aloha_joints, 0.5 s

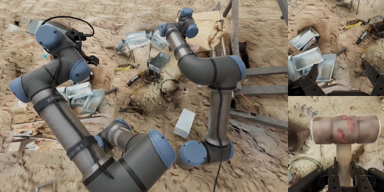R joints -78 -128 -60 -82 90 -30, 758 -233 175, -1 0 -100, 65 -76 -1, 22. L joints -45 -53 -112 -85 69 41, 373 301 406, 47 -2 -88, -2 -100 2, 88. Camera -169 -5 977, 54 1 -84, 4 -100 1
[-0.788, -0.929, -1.947, -1.486, 1.213, 0.714, 1.00, -1.370, -2.232, -1.049, -1.438, 1.576, -0.521, 0.25]

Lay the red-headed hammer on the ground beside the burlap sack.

[-0.788, -0.929, -1.947, -1.486, 1.213, 0.714, 1.00, -1.373, -2.387, -1.141, -1.191, 1.576, -0.525, 0.00]
